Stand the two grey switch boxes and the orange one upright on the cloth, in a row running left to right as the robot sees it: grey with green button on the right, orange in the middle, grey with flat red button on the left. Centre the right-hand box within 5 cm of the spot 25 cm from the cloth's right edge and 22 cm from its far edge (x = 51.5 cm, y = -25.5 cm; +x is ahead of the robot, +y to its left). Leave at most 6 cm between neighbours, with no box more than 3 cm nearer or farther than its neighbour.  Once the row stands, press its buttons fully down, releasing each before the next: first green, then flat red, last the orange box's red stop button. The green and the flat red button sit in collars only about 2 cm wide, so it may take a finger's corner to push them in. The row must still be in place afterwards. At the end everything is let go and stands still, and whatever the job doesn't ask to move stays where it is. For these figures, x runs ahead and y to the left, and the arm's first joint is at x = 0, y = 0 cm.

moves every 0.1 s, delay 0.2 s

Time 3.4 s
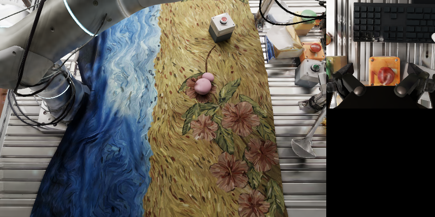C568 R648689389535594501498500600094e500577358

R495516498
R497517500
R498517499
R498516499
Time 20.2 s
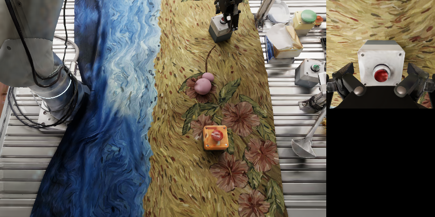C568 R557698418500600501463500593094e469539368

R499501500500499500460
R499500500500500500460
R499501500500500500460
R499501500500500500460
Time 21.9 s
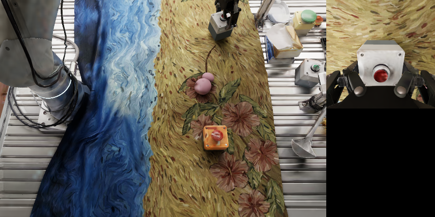C568 R556693417500600499463501593075e467536366

R502498502
R502498502
R501498501
hold
hold
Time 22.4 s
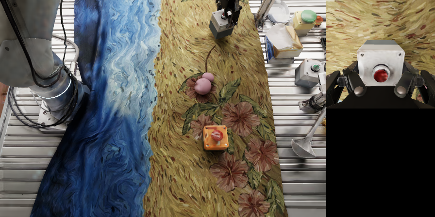C568 R556692418500600500463500593075e466536366

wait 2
R504500488500501500490e501499495
R512498454500505500490e502495480
R520495409500511500490e500489462
R519495369499517501490e496485448
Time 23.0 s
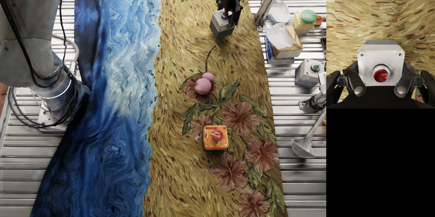C568 R557691415500600500463500593075e466535363

R508495349499519501490e490484442
R493496348500519501490e483483443
R478497363500518501490e478484450
R473498392499515501490e479488462
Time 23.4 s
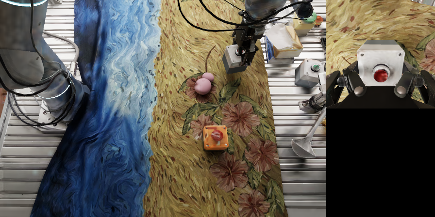C568 R564688367501600501483500599075e464530345

R477500435499509501490e484492478
R487501476500503500490e493496491
R495501497
R498501502
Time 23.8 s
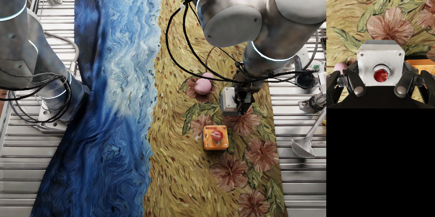C568 R557687329500600500501500600075e458526331

R498501501
hold
hold
hold
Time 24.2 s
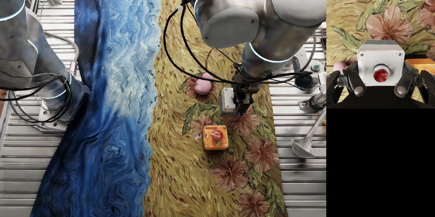C568 R557687329501600500500500600075e457526331

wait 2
R495503500
R490506500
R485508500
R484509500
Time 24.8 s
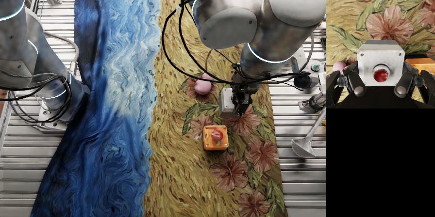C568 R556688329501600500500500600075e457526331

R484509500
R488507500
R487507500
R487507500
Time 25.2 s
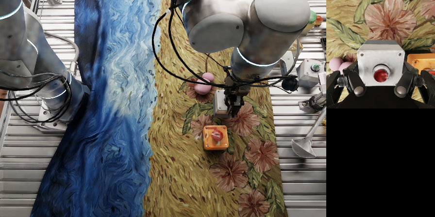C568 R551691329501600500501500600075e456525331

R485508500
R484509500
R484509500
R488507500
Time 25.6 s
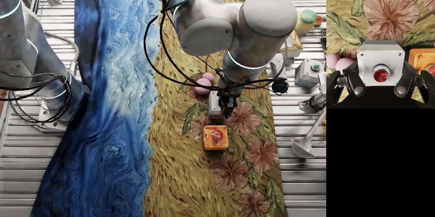C568 R546693329501600500501500600075e455524331

R491507500
R493507500
R495508500
R495508499
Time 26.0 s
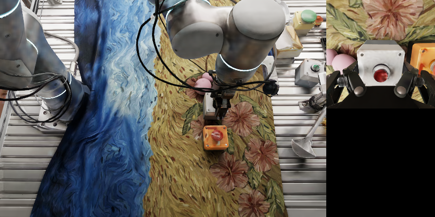C568 R543696329501600500500500600075e454524331

R497506499
R498505499
R499504499
R499503498
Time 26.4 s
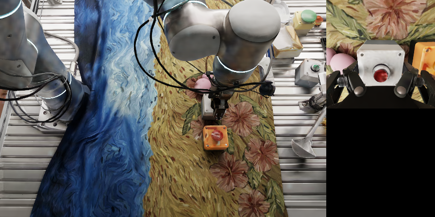C568 R542698330501600500500500600075e455525331

R499502498500500501519
R499501498500500501519
R501501499500501500519
R502500499500501500514
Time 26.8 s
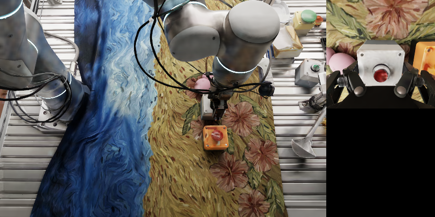C568 R541698329500600500500500600078e456525331

hold
hold
hold
hold
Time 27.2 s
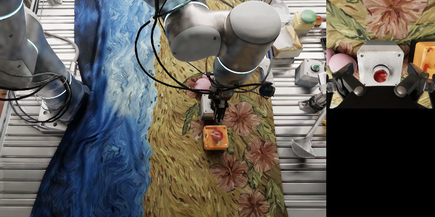C568 R542698329500600500500500600094e456525331

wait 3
R500497500
R500494500
R499489501
R498486501
R495485501
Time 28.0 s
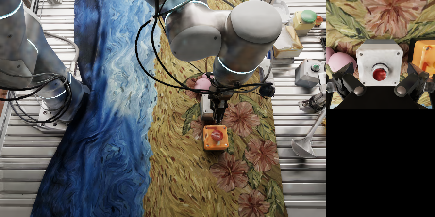C568 R541698329499600500501500600094e455525331

R492486501
R490487501
R490487502
R489487502
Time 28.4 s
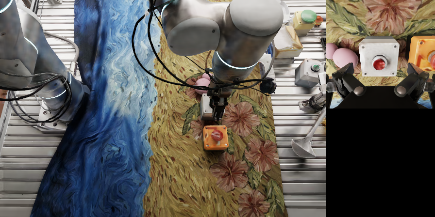C568 R539692329500600500501500600094e450522331

R490488502
R494493501
R497497501
R498500501
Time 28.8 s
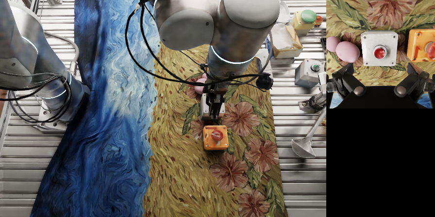C568 R536688329500600500501500600094e444520331

R498500501
R498500501
hold
hold
hold
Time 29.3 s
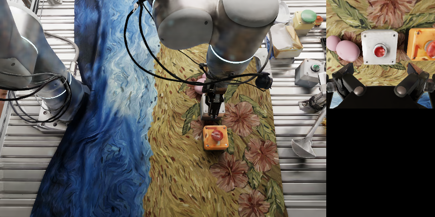C568 R535687329500600500501500600094e443519331

hold
R502500500e501500500
R508499498498500499500e504501500
R518499497496501498500e508503500
R528499497495501497500e514505499
R537499498494501496500e518508499
R544498499494502495500e522510498
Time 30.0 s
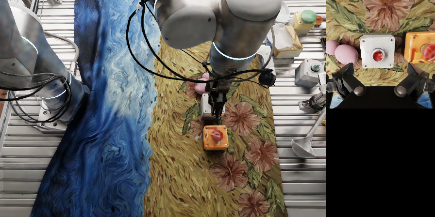C568 R539687328502600496502504600094e445520331

R550498502493502494500e524512498
R557497504493502492500e527514497
R561498509494502491500e529516497
R562499513495502490500e530518496
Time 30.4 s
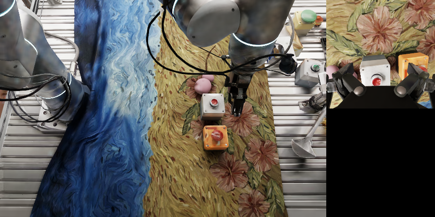C568 R557686327509598485507514599094e453524330

R564499517496502489500e531520495
R563500522497502488500e531521494
R563501526498502487500e531523493
R559502530500501488500e530524493
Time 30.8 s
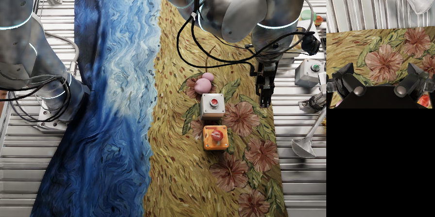C568 R582684332524594477514520597094e464531328

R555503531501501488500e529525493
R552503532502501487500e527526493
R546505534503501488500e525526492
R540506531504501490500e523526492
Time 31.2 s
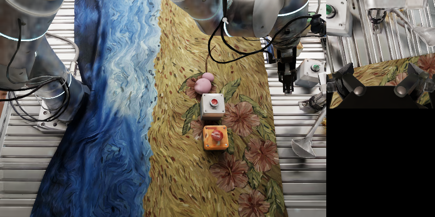C568 R605684344541588475520518596094e475540325

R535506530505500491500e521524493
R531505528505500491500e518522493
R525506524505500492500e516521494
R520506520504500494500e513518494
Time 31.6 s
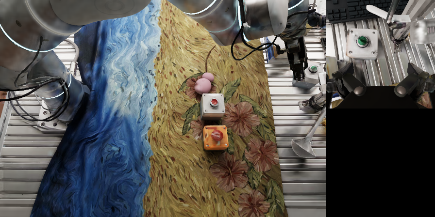C568 R620686357553582480524509597094e484549323

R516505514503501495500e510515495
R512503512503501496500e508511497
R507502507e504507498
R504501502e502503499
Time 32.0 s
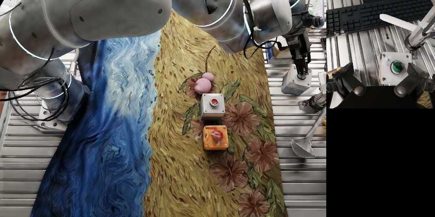C568 R627688365560578484525501597094e488555321

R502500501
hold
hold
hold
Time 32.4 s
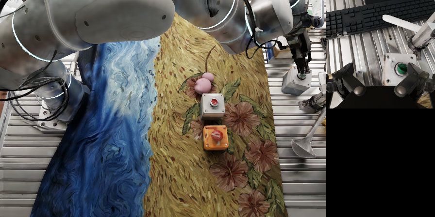C568 R628688366561578484525500597094e489556320

R498500495
R495500489500501500500
R493500484500503500500
R493500484
R492500485500502500500
R493500485
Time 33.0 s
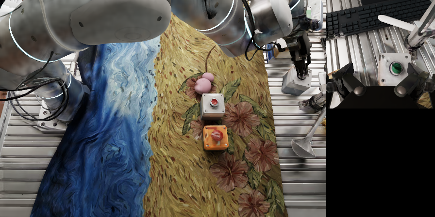C568 R626688363561578483527499596094e488555319

R493502486499502501500
R494504487
R495507491
R496511492500501500500
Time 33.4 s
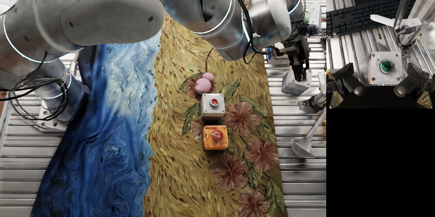C568 R624688358560578482529500596094e486554317

R497515494
R498518497
R499518497
R500510497
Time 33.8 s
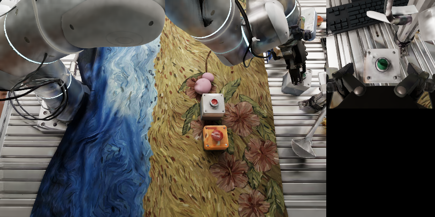C568 R623692356560578481530499595094e487555317

R500508498
R501508499
R500509499
R500508499
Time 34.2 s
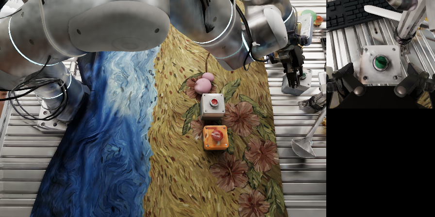C568 R623696356560578481530500595094e489557316

R500505499
R500504499
R500503499
R500502499
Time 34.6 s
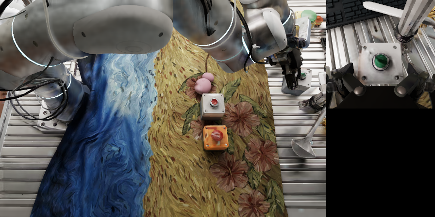C568 R623698356560578481530500595094e490558316

R501501499500500500460
R501501499500500500460
R500501499500500500460
R500501500500500500460
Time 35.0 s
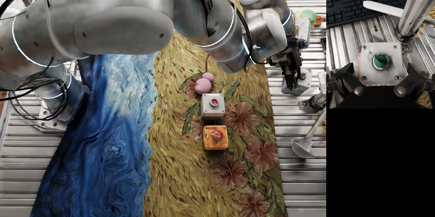C568 R623699356560578481530500595085e490559316

R499501500500500500460
R499501500500500500460
hold
hold
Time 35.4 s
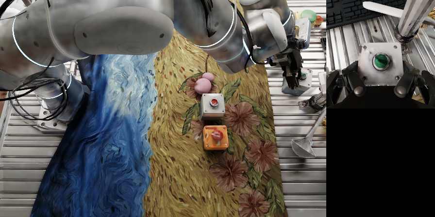C568 R623699355560578481531500595077e490559316

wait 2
R499497500
R499494500
R497491501
R496488502
R493488505
R491490506
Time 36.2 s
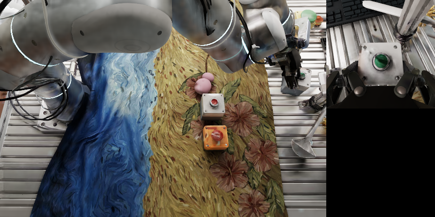C568 R622698355560578481530500595077e489558316

R490492506
R490493505
R492493504
R493493504
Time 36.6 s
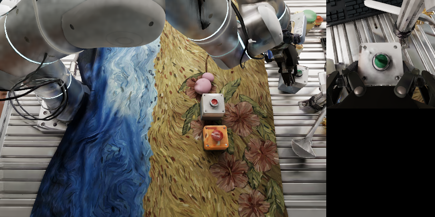C568 R618695357560578481530500595077e487554317

R495494504
R495494504
R496494503
R496494503
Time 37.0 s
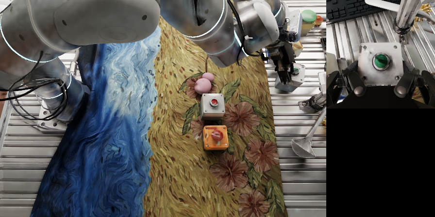C568 R615694358560578481530500595077e485553317

R497494503
R497494503
R497494503
R498495502
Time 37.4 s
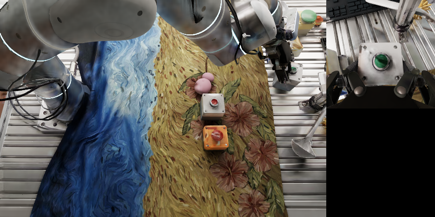C568 R613694359560578481530500595077e484551317

R498495502
R498495502
R499495502
R499495502
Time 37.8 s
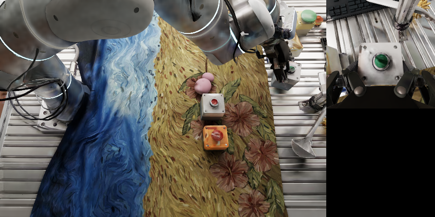C568 R611693359560578481530500595077e483550317

R499495502
R499495502
R499495503
R499494502
